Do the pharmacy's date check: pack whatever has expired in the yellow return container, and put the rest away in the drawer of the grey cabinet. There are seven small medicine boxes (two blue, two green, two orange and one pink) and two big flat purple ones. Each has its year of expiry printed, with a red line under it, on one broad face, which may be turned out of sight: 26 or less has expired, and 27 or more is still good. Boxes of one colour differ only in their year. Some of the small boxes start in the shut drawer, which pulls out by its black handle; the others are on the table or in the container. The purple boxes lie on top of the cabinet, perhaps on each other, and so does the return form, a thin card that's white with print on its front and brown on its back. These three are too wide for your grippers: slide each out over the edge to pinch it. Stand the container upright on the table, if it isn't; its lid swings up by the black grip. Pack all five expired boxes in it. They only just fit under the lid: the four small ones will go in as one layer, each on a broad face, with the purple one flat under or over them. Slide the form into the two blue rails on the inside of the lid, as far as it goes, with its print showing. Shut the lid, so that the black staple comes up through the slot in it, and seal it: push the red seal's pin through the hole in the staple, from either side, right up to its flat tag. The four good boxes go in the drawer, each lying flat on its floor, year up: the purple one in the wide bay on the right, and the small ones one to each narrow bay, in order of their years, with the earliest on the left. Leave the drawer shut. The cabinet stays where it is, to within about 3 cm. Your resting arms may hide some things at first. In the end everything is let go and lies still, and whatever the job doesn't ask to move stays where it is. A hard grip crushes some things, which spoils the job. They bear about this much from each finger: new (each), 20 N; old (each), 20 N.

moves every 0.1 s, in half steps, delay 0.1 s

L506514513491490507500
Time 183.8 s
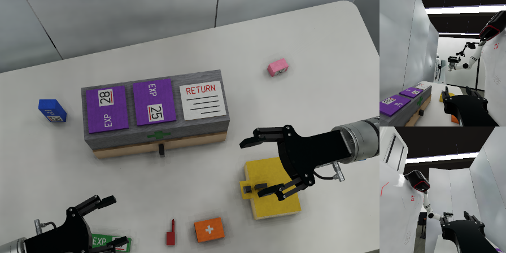C570 R519634282409472471470498595062e580646258 L471668270593498536536488407062e428647207

L509528528479480515500
L511536532477474516495
L511536532477474516495
L513536531477474516494
L513534531478476519500
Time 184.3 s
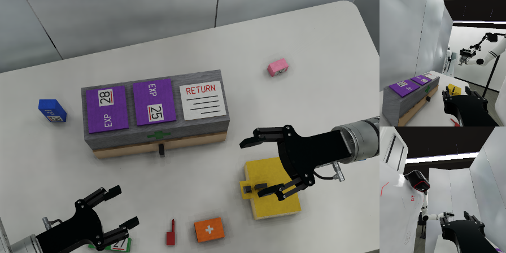C570 R519634282409472471470498595062e580646258 L473676278583521553556476421057e437652196

L513534531477476518495e524504457
L511534530477476518500e515500458
L507536530478476519495
L509536532478474519500
L511532530477476516495e510500490
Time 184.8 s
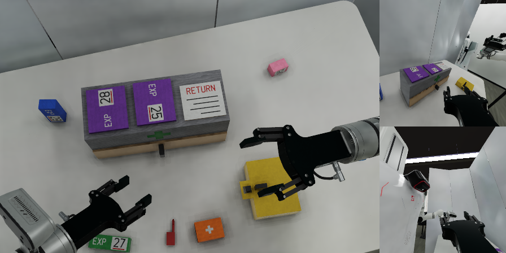C570 R519634282409472471470498595062e580646258 L476686287564546562576471442050e444654189

L511532530479476517500e496498499
L507534532478478521495
L509532532478478521500
L514528535480478521495
L515528533478478519500e512506557
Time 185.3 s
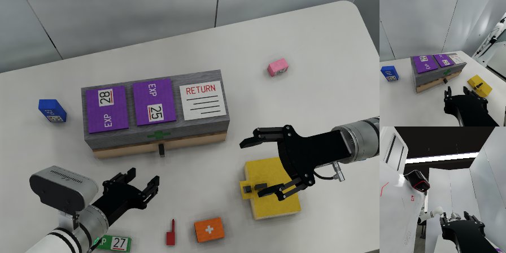C570 R519634282409472471470498595062e580646258 L478694294543566561590473466044e448655194

L517526533479478517487e502500567
L511528532478480521488
L515528533478480519492
L516526535478482519500e495478601
L513524531480482519500e497472599
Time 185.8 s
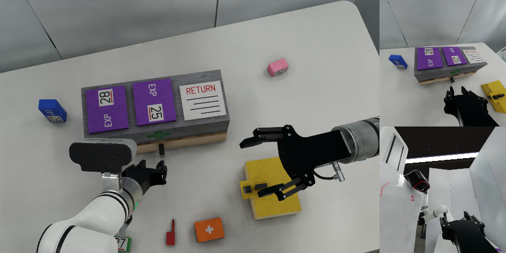C570 R519634282409472471470498595062e580646258 L481703301519584551598482493031e451654212

L509516528485486518500
L510514522488490512500
L510506514493494505500
L506504511495496505500e491478539
L505508509493492507500e490474545
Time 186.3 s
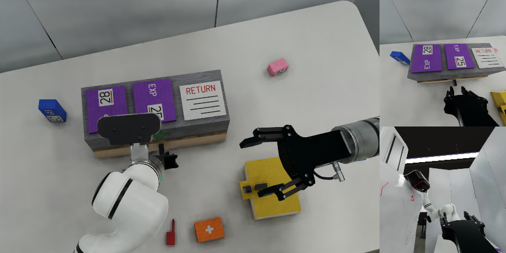C570 R519634282409472471470498595062e580646258 L483707306504591542600493506030e454648229

L502506513493496507500
L502506511493496505500
L503506509495494505500
L507506507495494505500e498472534
L507506509495494503500e493468539
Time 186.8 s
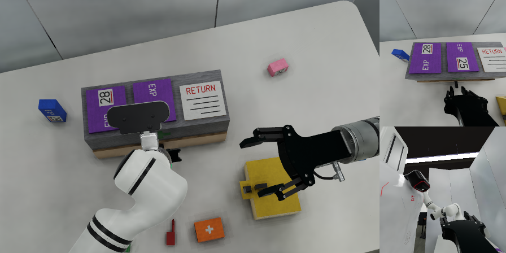C570 R519634282409472471470498595062e580646258 L483710308497593535599498513030e454643237

L500500510
L501498504
hold
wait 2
L499512504
L499520508
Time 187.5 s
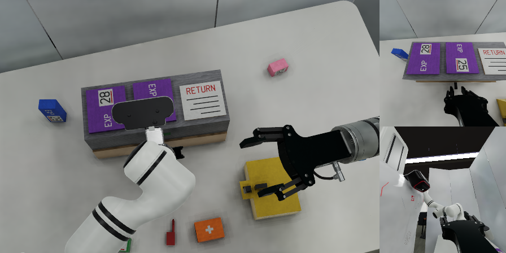C570 R519634282409472471470498595062e580646258 L484711310495594534599500515030e453640242

L501520506e493486515
L503512505e487482518
L499506506
L499508506
L499510504
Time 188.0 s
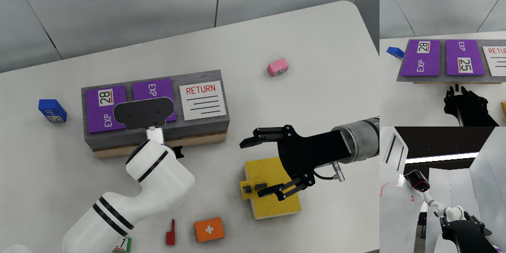C570 R519634282409472471470498595062e580646258 L483715311495594534599500515030e452637244

L502512502e491482517
L504512503e491478519
L497504508
L499502504500500500470
L500500500498500500470
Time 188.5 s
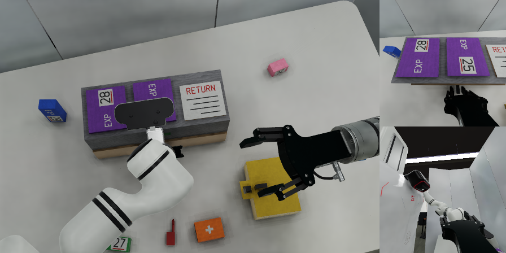C570 R519634282409472471470498595062e580646258 L483717312495594534599500515018e451635246

L500500500500502500483
L500500500500500500490
L500498500500500500490
L500500500500500500490
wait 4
L504500478
L506500454
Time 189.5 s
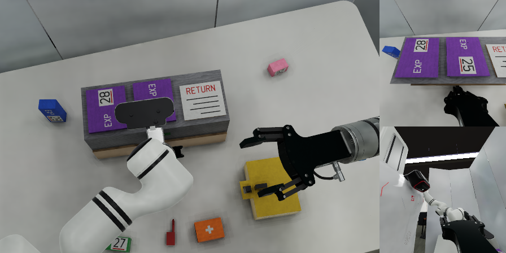C570 R519634282409472471470498595062e580646258 L484717310495594534599500514011e450636245

L508500444
L508500444e476506488
L507500450e477498494
L505500460
L504500468
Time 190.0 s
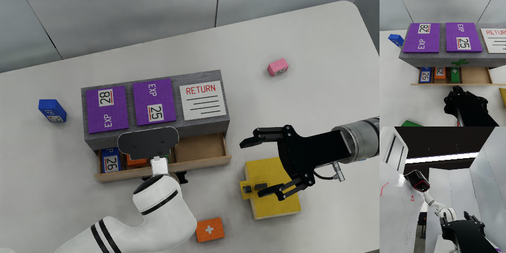C570 R519634282409472471470498595062e580646258 L486717298495594534599500515011e445638241

L503500482
L503500484e490490508
L503498482e490486510
L503500484
L502500486
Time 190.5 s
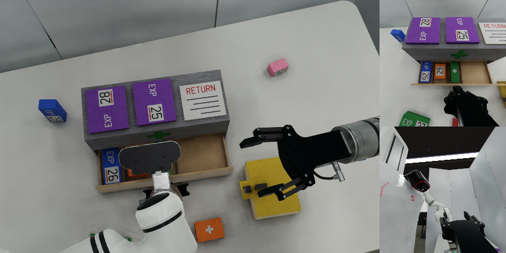C570 R519634282409472471470498595062e580646258 L486717292495594534599500515011e443638241

L502500488
L502500488
L502498488e494488509
L502500488e494486513
L501500496500500502518
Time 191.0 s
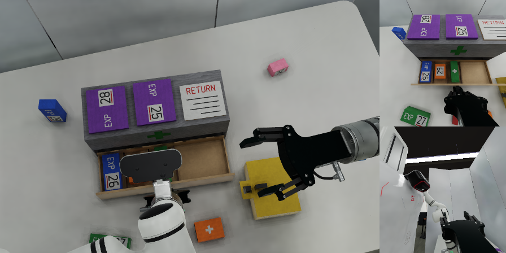C570 R519634282409472471470498595062e580646258 L487717289495594534599500515011e442637241

L500500500500500500518
L500500498500502500514
hold
hold
hold
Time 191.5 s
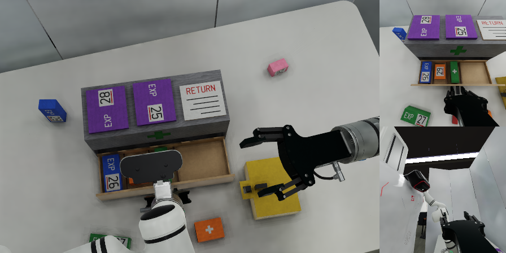C570 R519634282409472471470498595062e580646258 L487717289495594534599500514027e441636242

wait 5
L498474502
L493450503
L473448516504498501507
L453458522506498501507
L438470528506498501507
L432480527506498501500
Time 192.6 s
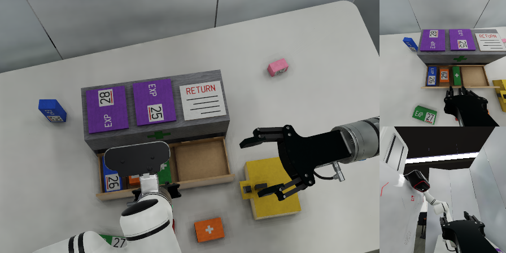C570 R519634282409472471470498595062e580646258 L481707291495593536599500514034e436632243

L450488520
L450498522506498501511
L449504524506500501511
L443508523506498501507
L467504513
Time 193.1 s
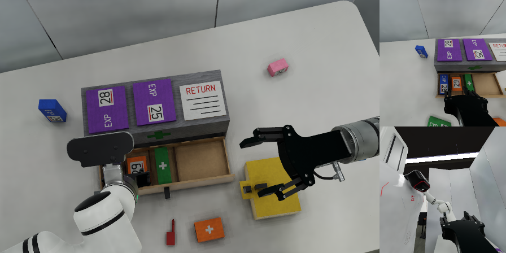C570 R519634282409472471470498595062e580646258 L466706297494591541599500514046e425629238

L474510510
L478514512
L474514510502498500500e493510483
L481510507e497512483
L487510506
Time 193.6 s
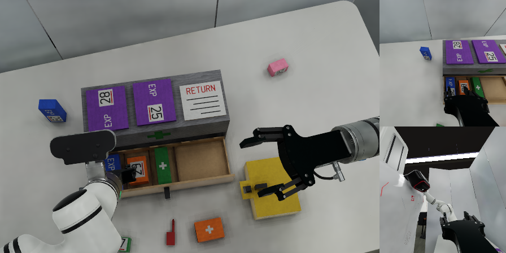C570 R519634282409472471470498595062e580646258 L460708299494591542599500514046e422630235

L491508507502500500500
L489506506
L487506506
L487506506
L491506505
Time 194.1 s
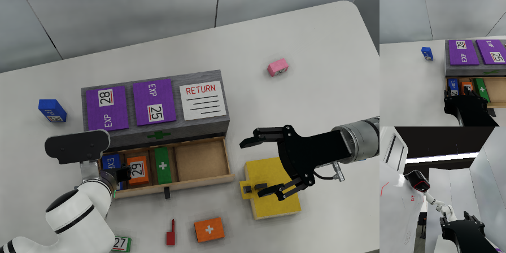C570 R519634282409472471470498595062e580646258 L458710301494590543599500514046e421630233

L493504503
L496502501
hold
hold
R502512502502500488495
R504526503506500477495
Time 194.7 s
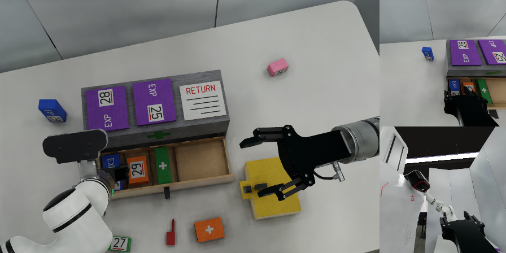C570 R519635282408475470469499595061e581645258 L457711301494590543599500514046e421630233

R505528505506502477500
R505528505504502476495e532500489
R505532505504502474495e539500488
R508528510506504477500
R507528505506504475500
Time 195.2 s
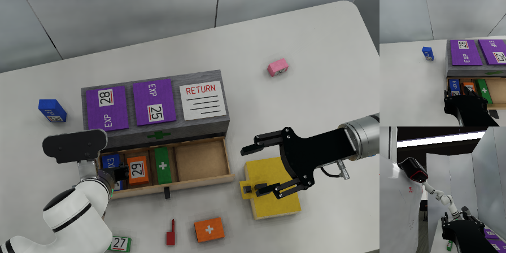C570 R520642283405497470470500595053e587645257 L457711301494590543599500514046e421630233

R505530505507502473500
R505528505506502477500e535492496
R505528505506502477500e541490495
R511530508504504474495
R507526507506502477500
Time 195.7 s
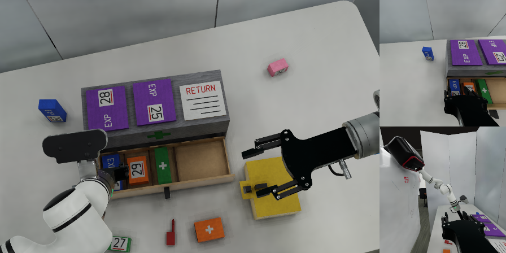C570 R521649283406519471471502596052e592644256 L457711301494590543599500514046e421630233

R507528505506502475500
R507530505507502473500e530486503
R505528507506502477500e532484504
R508526510506504477500
R507530505506502475500
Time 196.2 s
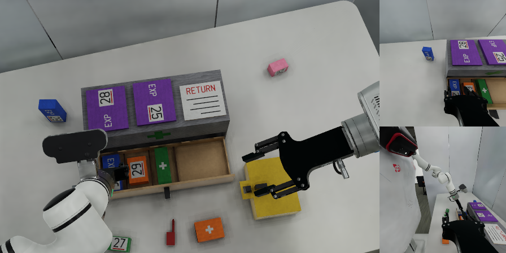C570 R522657284413543475474503596049e597641258 L457711301494590543599500514046e421630233

R507528505506500477500
R505526507506500475500
R505526507507502473500e514482513
R505524505506502477500e516482513
R509526508508502477500
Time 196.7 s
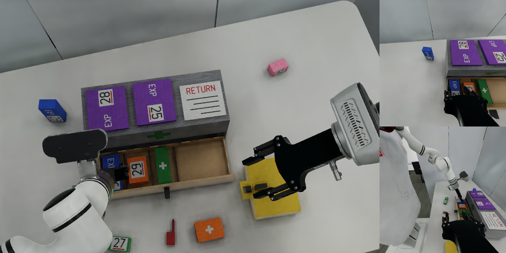C570 R523664285425562478475505597049e599638260 L457711301494590543599500514046e421630233

R507528507508500475500
R505524507506500477500
R505524507506500475495
R505528505507500473495
R505524505508500477500
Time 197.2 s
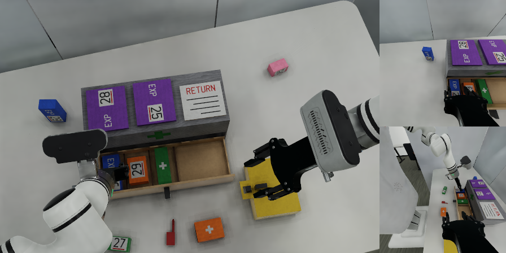C570 R525671286440578482477505597046e598635264 L457711301494590543599500514046e421630233

R507524505506500477500
R507528505506500475500
R503524505508500477500e490480525
R504524503506500477500e488478524
R507524509506500475500
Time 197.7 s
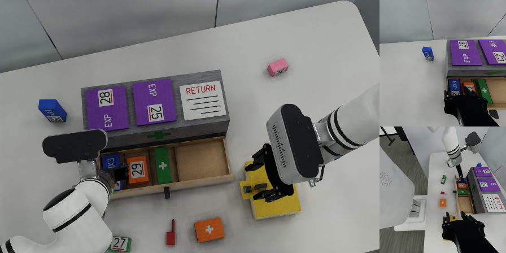C570 R526679287458590486479505598044e594631269 L457711301494590543599500514046e421630233

R505522507506500477500
R503524505506500477500
R504526503506500475500
R502522502506500477500
R502524502506500477495e466480522
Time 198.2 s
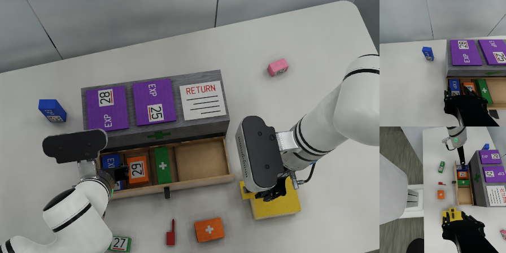C570 R528686288482598492482504598044e585627275 L457711301494590543599500514046e421630233

R502526502506500475495e462476522
R501520508508498477500
R499522506506498477500
R502526502504500474500
R500522500506500477500
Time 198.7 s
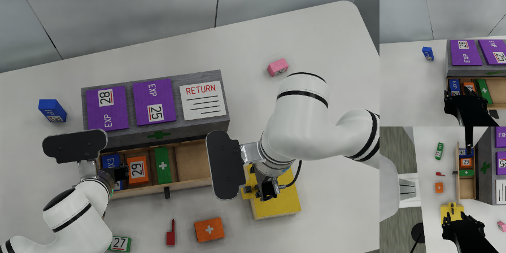C570 R530692289503600497483503598039e576624279 L457711301494590543599500514046e421630233

R500520500506500479500
R502520500505498481500e457486505
R500518500505498483500e459484503
R497514504503500484500
R498514502502500486487
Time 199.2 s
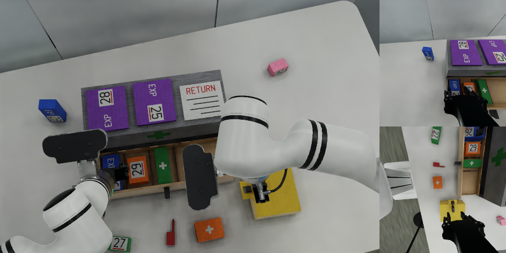C570 R532698290522597501484502599039e564622279 L457711301494590543599500514046e421630233

R496514499504498489487
R498514500504498489492
R498512500502500488500
R498510500502500490500e468486496
R496510499503498492500e472486497
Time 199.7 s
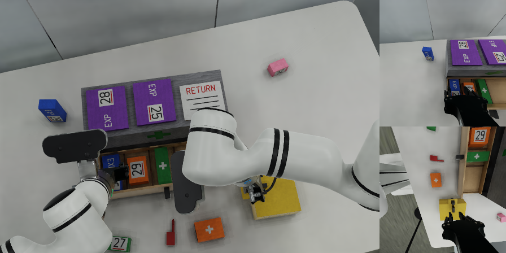C570 R532702290535594504485502599027e555621278 L457711301494590543599500514046e421630233

R496506501503500494500
R496506499501500494500
R498508500501498492500
R498508500501498492500
R498508500501500494500
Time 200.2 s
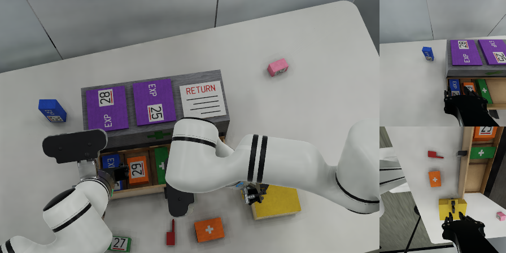C570 R533703291540591505485501599027e550620276 L457711301494590543599500514046e421630233

R498508502501500494500
R498508500501498492500
R496508499503498492500e471488491
R496508499503498494500e473488491
R496506501501500494500
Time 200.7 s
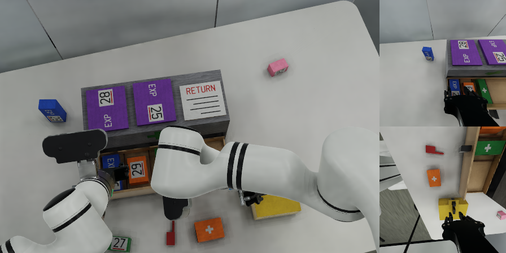C570 R533705291546588507485500599027e544619274 L457711301494590543599500514046e421630233

R498508500501500492500
R496506497
R496502497
hold
hold
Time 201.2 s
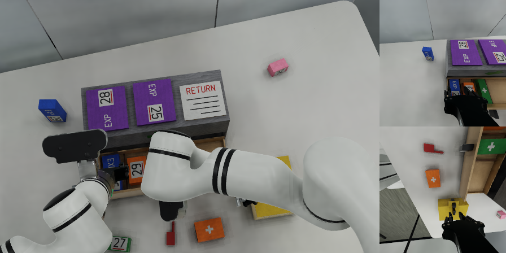C570 R533707291550586507486500599027e539619271 L457711301494590543599500514046e421630233

R502504500
R504510501
R504512501
R504512499
R504510499
R504510499
R504508501
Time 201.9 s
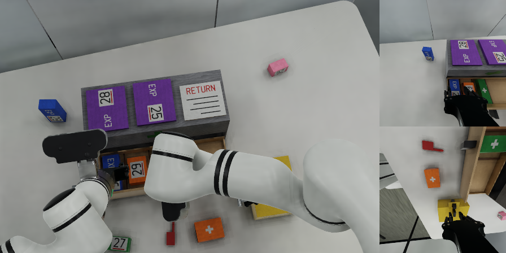C570 R534709292550586508485499599027e540620271 L457711301494590543599500514046e421630233

R504508499e501494504
R504510499e503492507
R502506502
R503506505
R504506503
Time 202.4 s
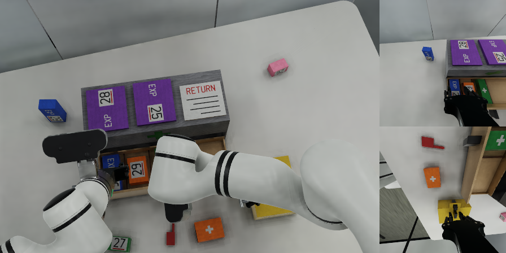C570 R535711291550586508485500599027e540619271 L457711301494590543599500514046e421630233

R506508501
R506508501
R504506499
R502504498500500502494
R500502500500500502494
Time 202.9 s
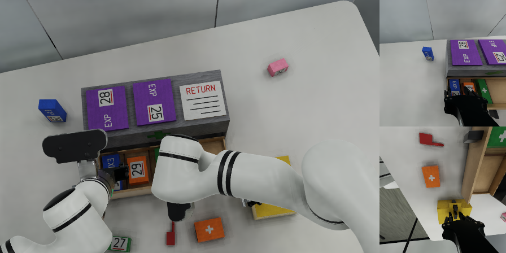C570 R536712292549587508485500599025e540620271 L457711301494590543599500514046e421630233

R502500502500502500488e496494501
R502500502500502500488
R498500502500500500490
R500500502500500500493
R500500500500500500495
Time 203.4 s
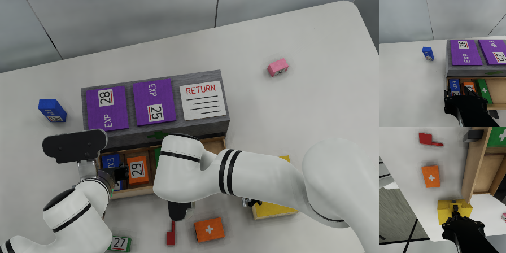C570 R536713292549587507486500599009e541619272 L457711301494590543599500514046e421630233

R500500500500500500495
R500500500500500500495
R500500500500500500504
hold
hold
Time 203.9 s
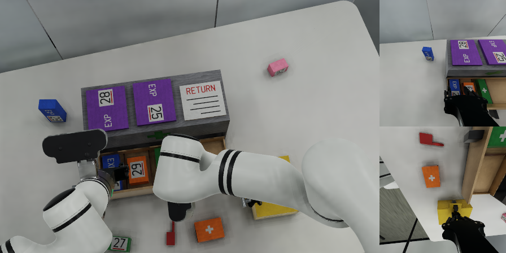C570 R536713292549587507485500599009e542619272 L457711301494590543599500514046e421630233

hold
R502492500497500516500
R502482500495500530500
R519476509494504533500
R521476510496504534500
